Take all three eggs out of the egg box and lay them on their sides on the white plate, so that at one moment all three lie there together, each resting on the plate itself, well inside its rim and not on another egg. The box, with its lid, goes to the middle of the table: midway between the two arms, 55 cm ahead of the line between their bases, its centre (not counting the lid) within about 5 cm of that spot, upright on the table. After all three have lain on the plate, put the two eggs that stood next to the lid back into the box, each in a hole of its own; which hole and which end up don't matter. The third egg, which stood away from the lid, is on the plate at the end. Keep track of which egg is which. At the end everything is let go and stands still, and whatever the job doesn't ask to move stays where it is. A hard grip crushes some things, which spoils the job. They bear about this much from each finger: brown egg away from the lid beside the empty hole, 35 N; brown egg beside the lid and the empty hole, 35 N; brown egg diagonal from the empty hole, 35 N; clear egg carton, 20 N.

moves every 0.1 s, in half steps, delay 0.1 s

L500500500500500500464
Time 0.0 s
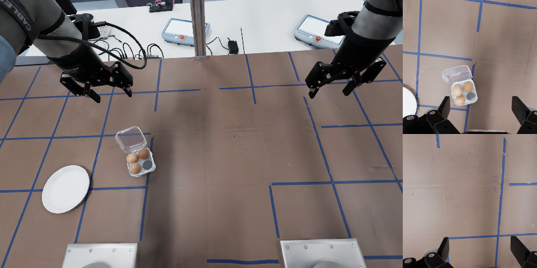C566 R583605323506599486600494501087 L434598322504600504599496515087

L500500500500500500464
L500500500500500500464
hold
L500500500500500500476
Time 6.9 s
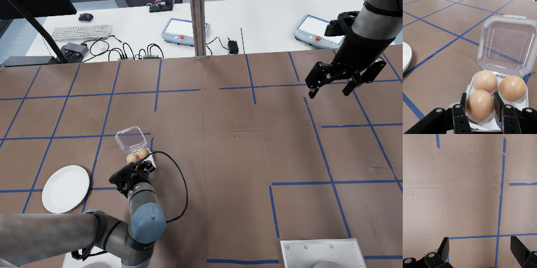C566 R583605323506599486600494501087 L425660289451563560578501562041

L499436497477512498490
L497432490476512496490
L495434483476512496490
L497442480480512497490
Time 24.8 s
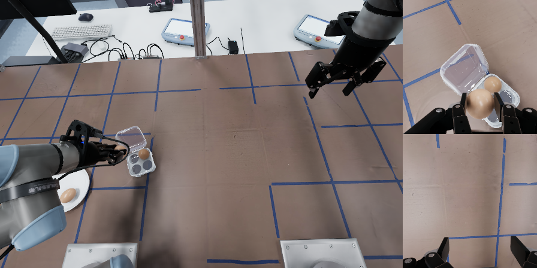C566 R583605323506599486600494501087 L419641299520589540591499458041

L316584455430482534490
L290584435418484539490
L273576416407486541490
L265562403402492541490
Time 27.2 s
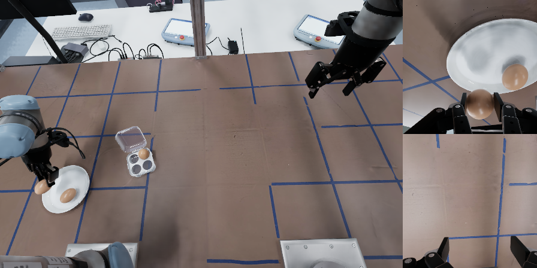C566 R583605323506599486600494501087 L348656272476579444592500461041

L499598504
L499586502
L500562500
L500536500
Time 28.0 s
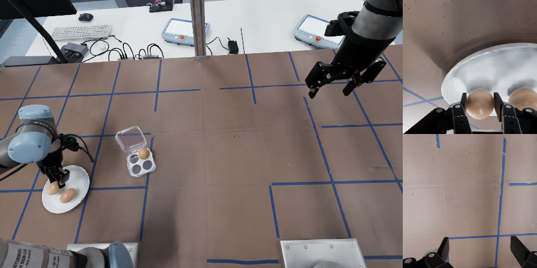C566 R583605323506599486600494501087 L348669272476579444592500461041

hold
hold
hold
L500498500500500500514
L500498500500500500510
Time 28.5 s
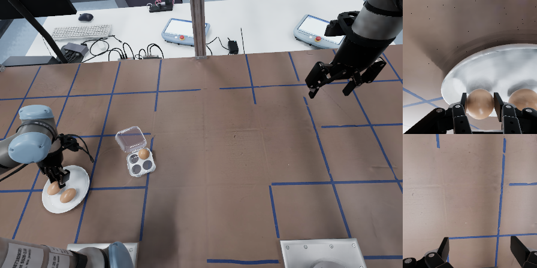C566 R583605323506599486600494501087 L348669272476579444592500461041

L500498500500500500510
L499498502500500500510
L499498502500500500506
hold
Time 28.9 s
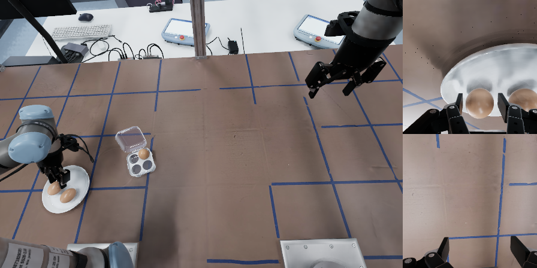C566 R583605323506599486600494501087 L348669272476579444592500461053

hold
hold
L509478510504498501500
L536424530511494504500
L574356548521488506500
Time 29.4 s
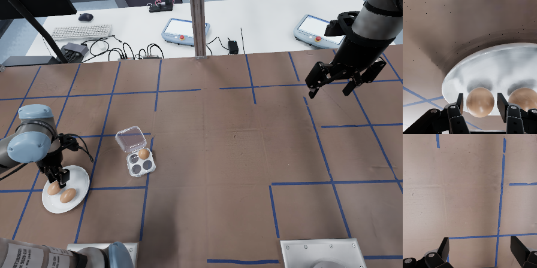C566 R583605323506599486600494501087 L348668273476579444592500461051

L615294554530484506500
L602322541526486505500
L616312527528486504500
L600344512523488502500
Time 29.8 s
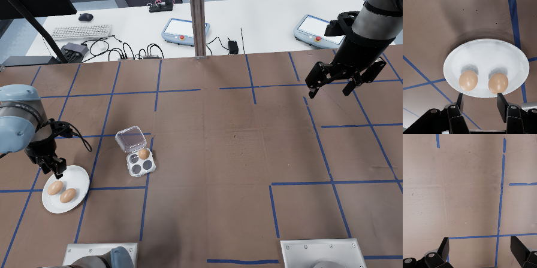C566 R583605323506599486600494501087 L358648279477584451594506466051

L575386504517490500500
L549428501511494500500
L528462499506496500500
L513482498
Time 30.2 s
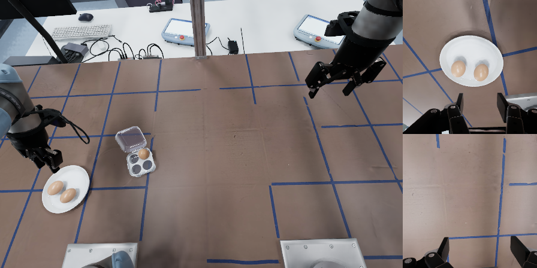C566 R583605323506599486600494501087 L368633280478588457595509471051

L506492500
L504498499
hold
hold
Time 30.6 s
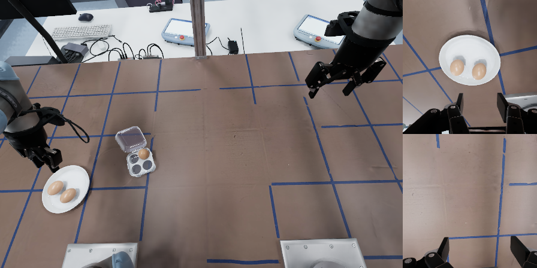C566 R583605323506599486600494501087 L369631280478588458595510472051

hold
L501504503
L505508510504498506500
L511514523510496514500
L522520540519492524500
L534526555528490534500
L547530570541486540500
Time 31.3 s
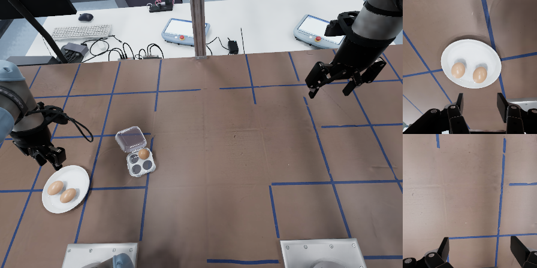C566 R583605323506599486600494501087 L370632282476588460595514473051

L562532582551482546500
L579532588562478548500
L595528591573474545500
L612520589583472542500
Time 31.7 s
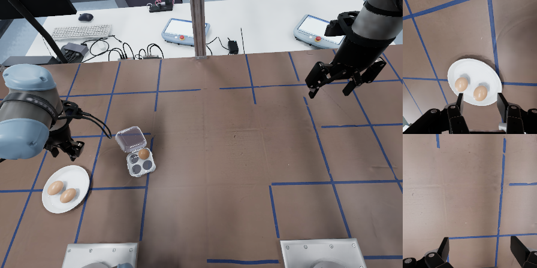C566 R583605323506599486600494501087 L377636292460589476592537486051

L627512584593470536500
L639502574601468528500
L649494560604468518500
L654486545607468509500
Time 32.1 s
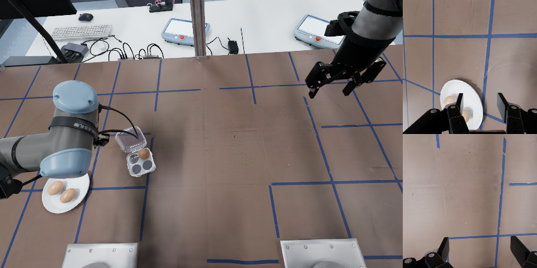C566 R583605323506599486600494501087 L392637303447585503584552514051

L656478528606470500500
L653472512603472490500
L644468496598476482500
L633466486591478477500
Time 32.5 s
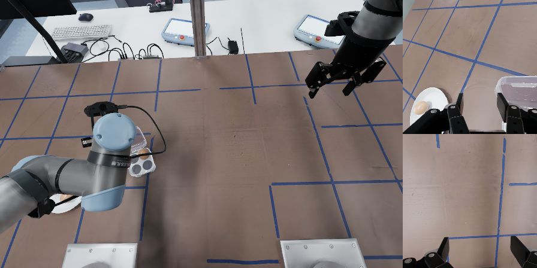C566 R583605323506599486600494501087 L410635307443576532579540545051

L616466478580482473500
L597470473568484476500
L577474475555488477500
L554482479538492482500
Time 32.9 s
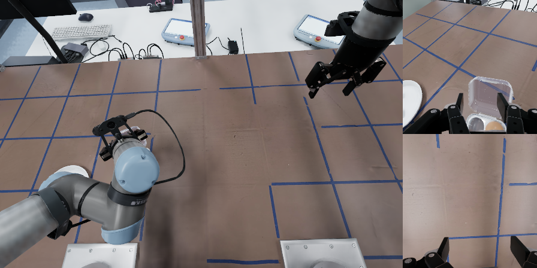C566 R583605323506599486600494501087 L425631306447566553578514561051

L533488484526494488500
L518494492513498494500
L508498495508498496500
L503502497
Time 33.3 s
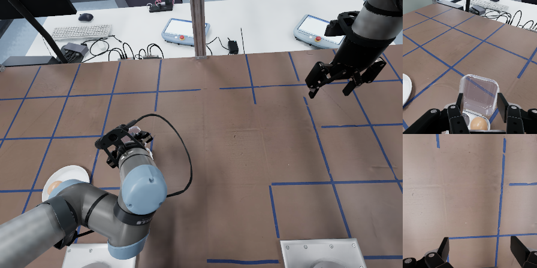C566 R583605323506599486600494501087 L430629304449562560576501564051

hold
hold
hold
hold
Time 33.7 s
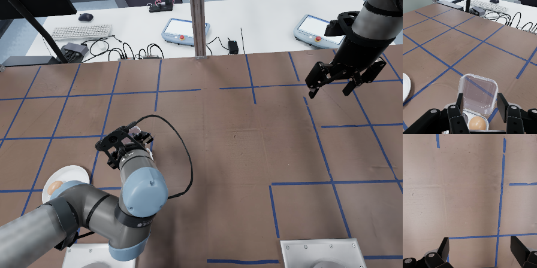C566 R583605323506599486600494501087 L431629303449561561576499565051

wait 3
L501514504
L505552510
L505602515
L506650513
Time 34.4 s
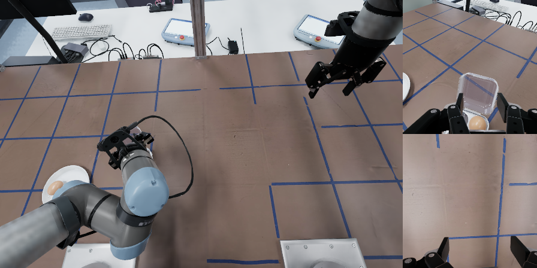C566 R583605323506599486600494501087 L431631304449561560576500565051

L503682503
L500684494
L497654486
L497606486
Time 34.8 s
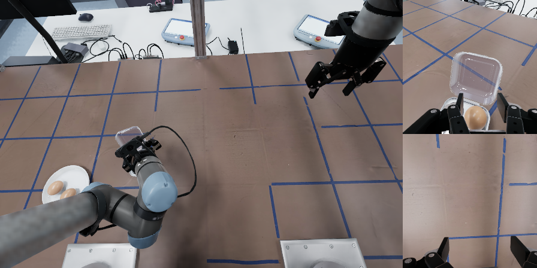C566 R583605323506599486600494501087 L431651305449561560576500565051

L498564489
L498534493
L499516497
L501506498
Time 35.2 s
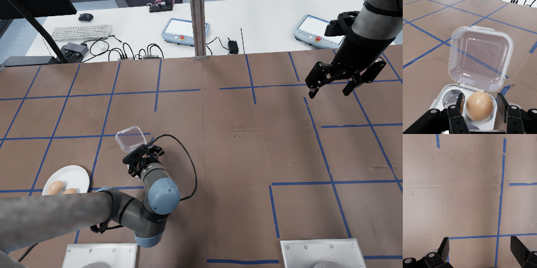C566 R583605323506599486600494501087 L431660304449561560576500565051

hold
hold
hold
hold
L500500500500500500481
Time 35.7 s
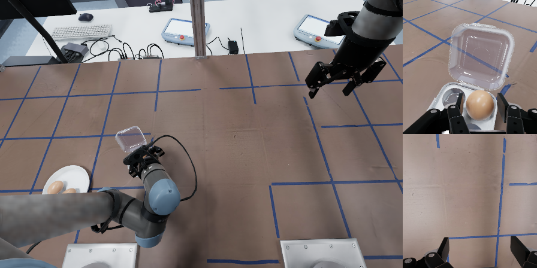C566 R583605323506599486600494501087 L431661303449561560576500565051

L500498500500500500481
L499498502500500500481
hold
L500498500500500500492
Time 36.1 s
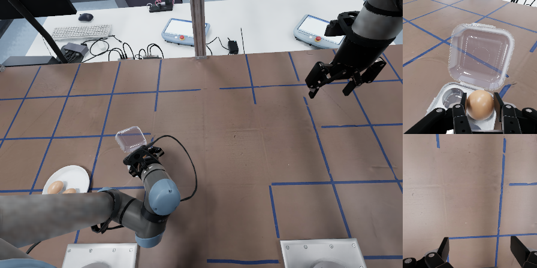C566 R583605323506599486600494501087 L431661303449561560576499565041

L499500502500500500492
L501494503497500501492
L502482505496500501490
L503464510492502499490
L505440510488506498490
L503418510484508498490
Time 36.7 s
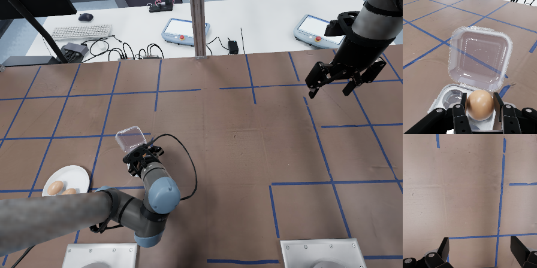C566 R583605323506599486600494501087 L431659304449562559576501565041

L501400503482510498490
L498386495480510497490
L495380483480510497490
L492380474480510497490
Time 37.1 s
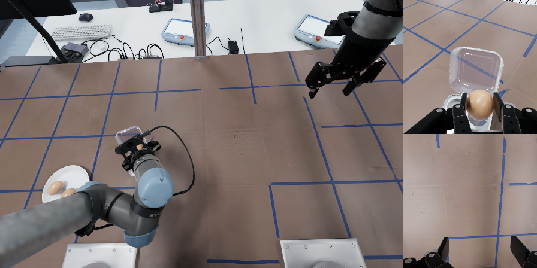C566 R583605323506599486600494501087 L432648304452567556579505561041

L491390465482510496490
L492406463484510496490
L492428469488508498490
L495454479492504497490
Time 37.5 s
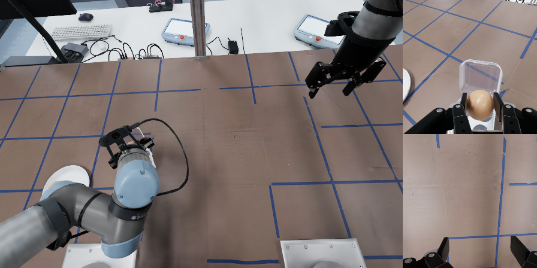C566 R583605323506599486600494501087 L431635301455572553581508558041

L496472488
L498486493
L499494497
hold
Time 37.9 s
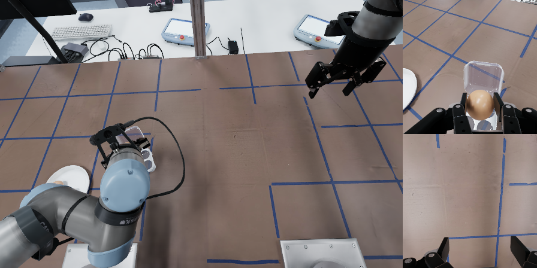C566 R583605323506599486600494501087 L430631299456574552582509556041

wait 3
L497502503497502501490
L487508506492502505490
L471516509481506510490
L452528515469508516490
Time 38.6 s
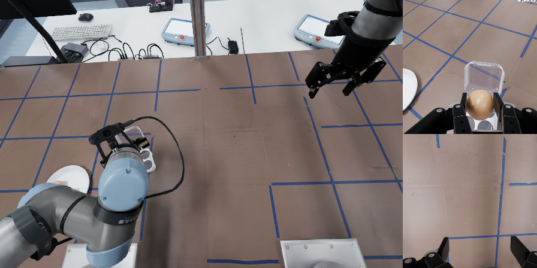C566 R583605323506599486600494501087 L430631299456574551582510556041

L430540517456512522490
L408550518442516524490
L388558515429520526490
L371564511419522524490
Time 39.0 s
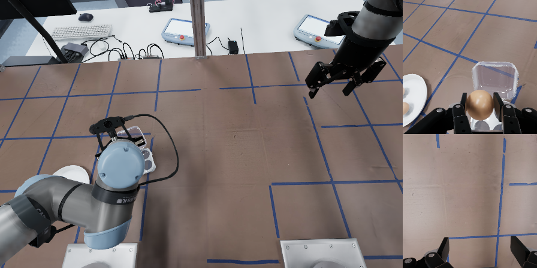C566 R583605323506599486600494501087 L422635301452578541583526549041

L357568502410526519490
L348570492402528512490
L341570481397532503490
L338568467394532494490
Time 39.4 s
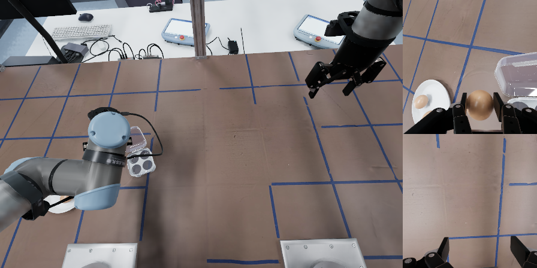C566 R583605323506599486600494501087 L405642302448584516584547527041

L337564456395534486490
L344558444396532475490
L351550436401532467490
L362544429409530459490
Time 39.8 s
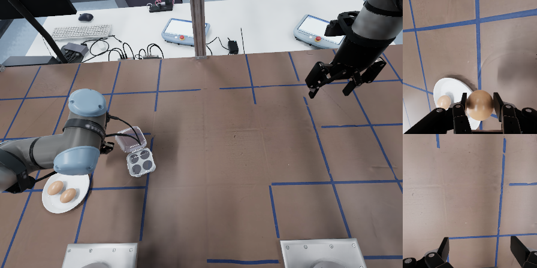C566 R583605323506599486600494501087 L386650297451586485587549494041

L373536427417526453490
L389528426426524452490
L404522429437520452490
L420516437448516456490
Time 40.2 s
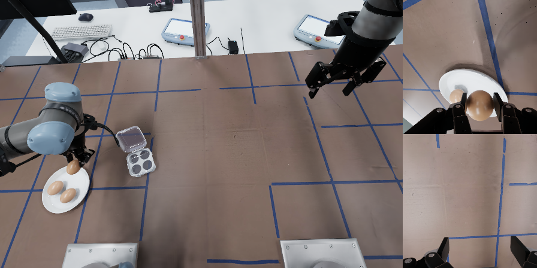C566 R583605323506599486600494501087 L370655289463584459592526470041

L438512448459512462490
L457508461472508473490
L473506475481506481490
L486504484489504490490
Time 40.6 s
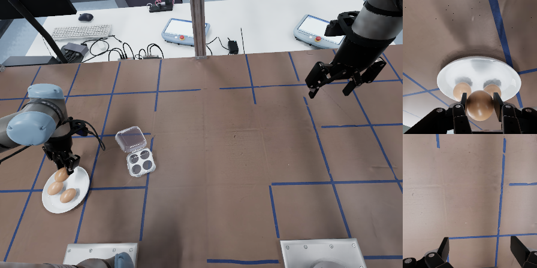C566 R583605323506599486600494501087 L362656282474580446592505462040

L495504492494502494490
L498504495
hold
hold
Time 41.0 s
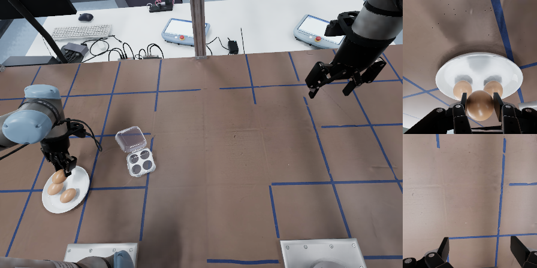C566 R583605323506599486600494501087 L361656281476579444592500461040

hold
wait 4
L501526503
L501574503
L503600499
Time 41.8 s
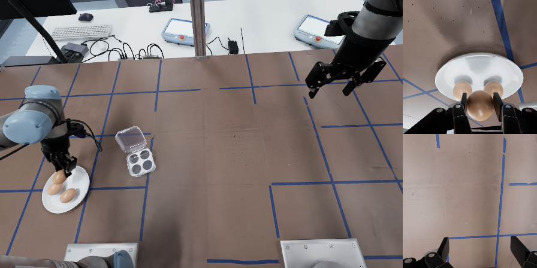C566 R583605323506599486600494501087 L361658281476579443592500461040

L503588497
L503564497
L503536497
L503518499
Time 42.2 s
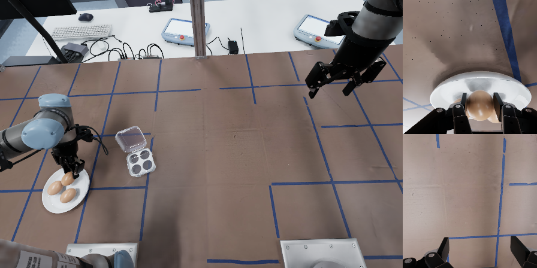C566 R583605323506599486600494501087 L361668281476579443592500461040

L503510499
L501504498
hold
hold
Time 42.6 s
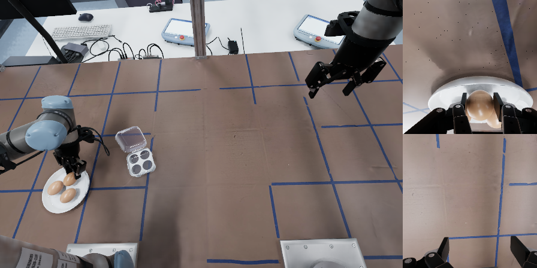C566 R583605323506599486600494501087 L361669281476579443592500461040

hold
hold
L500498500500500500514
L500498500500500500511
L500498500500500500511
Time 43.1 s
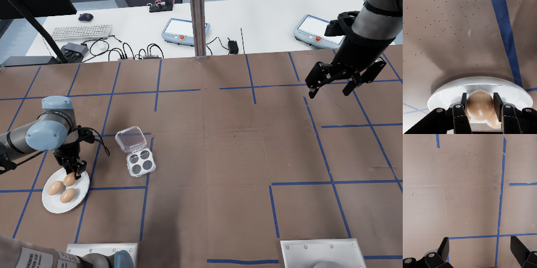C566 R583605323506599486600494501087 L361669281476579443592500461040

L500498500500500500511
L500498500500500500507
hold
hold
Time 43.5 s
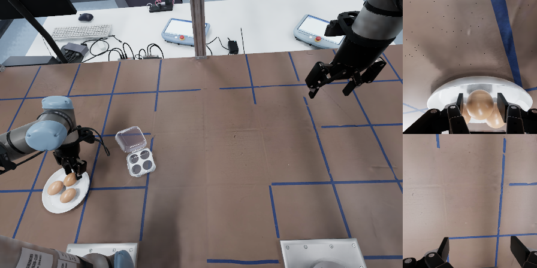C566 R583605323506599486600494501087 L361669281476579443592499461051

hold
L518470504512490502500
L552414510530468500500
L573386509539458499500
L566400507534462500500
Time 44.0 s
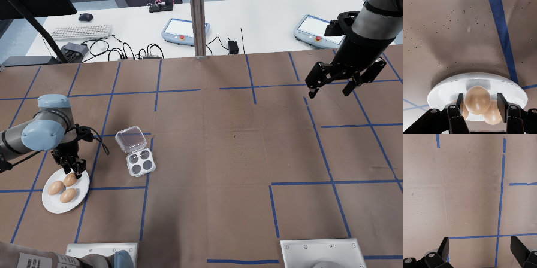C566 R583605323506599486600494501087 L363665281478581446594502465051

L548428502523472500500
L528460499513484498500
L515480499506492500500
L507492498
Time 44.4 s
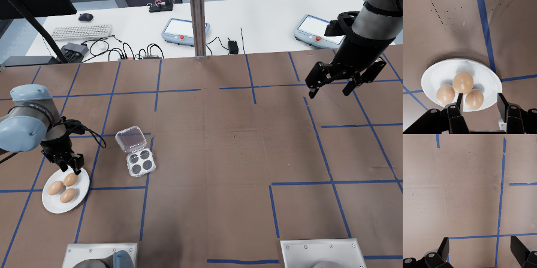C566 R583605323506599486600494501087 L370655282485587453597505478051

L503498499
hold
hold
hold
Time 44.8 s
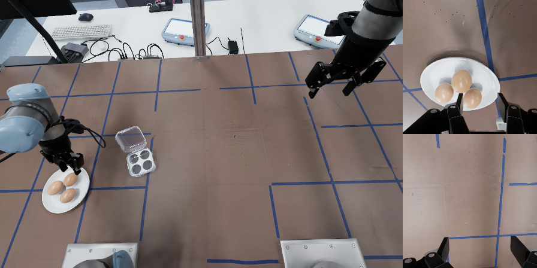C566 R583605323506599486600494501087 L370654282486588454598505479051

hold
L505502504502498501500
L522506510508494503500
L547510517515488505500
L580512527523480508500
L609514533532472512500
L637516539540464512500
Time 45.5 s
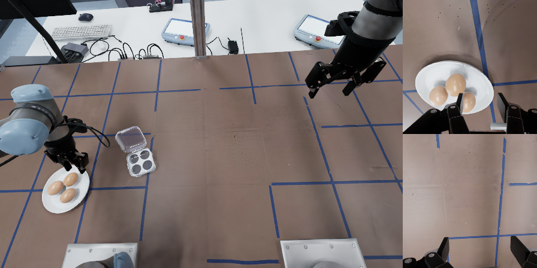C566 R583605323506599486600494501087 L375656284486590458598508484051

L662516539545458510500
L680516537549454505500
L691512530551452501500
L696508522550450497500
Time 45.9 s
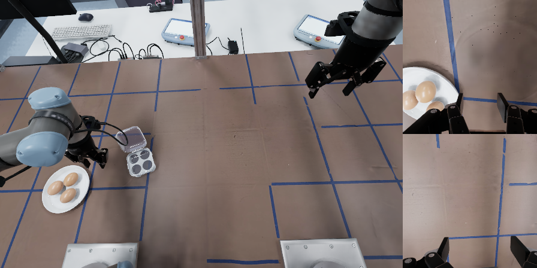C566 R583605323506599486600494501087 L393658288487595472599514502051

L691504511546452491500
L680500501541454487500
L661498494535460485500
L635496491529468485500
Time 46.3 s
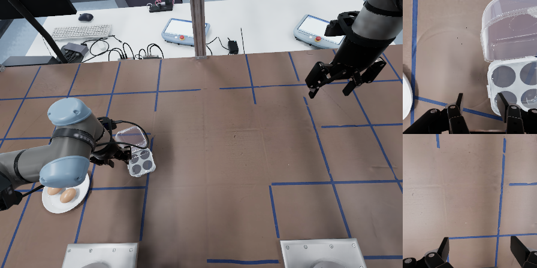C566 R583605323506599486600494501087 L416659290493599490596509525051

L601496492521476488500
L566496494513486492500
L537498496508492496500
L520498499
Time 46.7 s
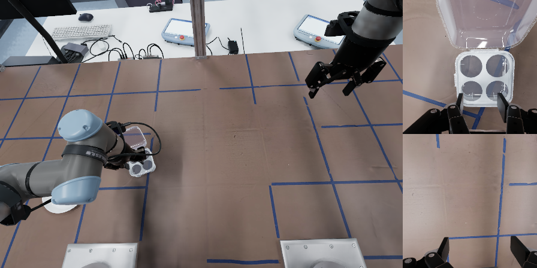C566 R583605323506599486600494501087 L429658289499600499593501536051

L509498499
L504498499
hold
hold
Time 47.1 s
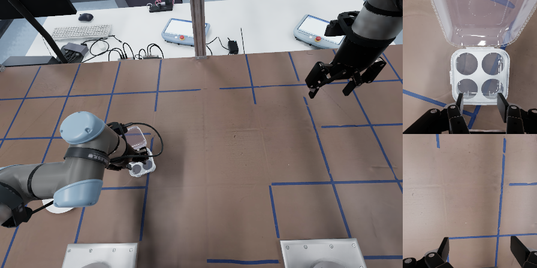C566 R583605323506599486600494501087 L431658289499600500593500537051

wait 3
L499528502
L501576504
L501600503
L500590500
L501564498
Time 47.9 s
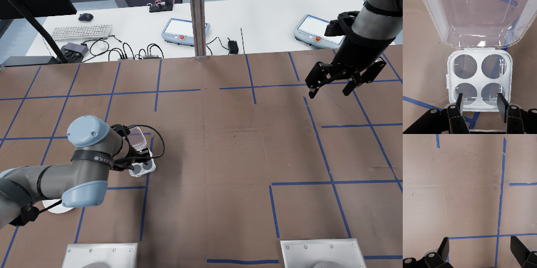C566 R583605323506599486600494501087 L431662290499600501593500537051

L501538498
L501520498
L501510498
L501506498
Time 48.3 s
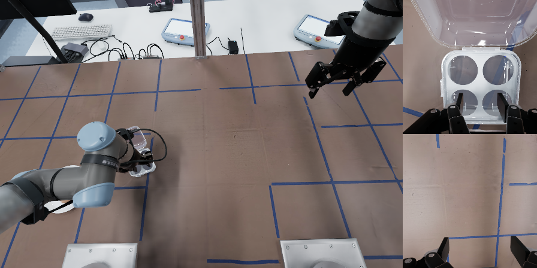C566 R583605323506599486600494501087 L431670290499600501593500537051

hold
hold
hold
hold
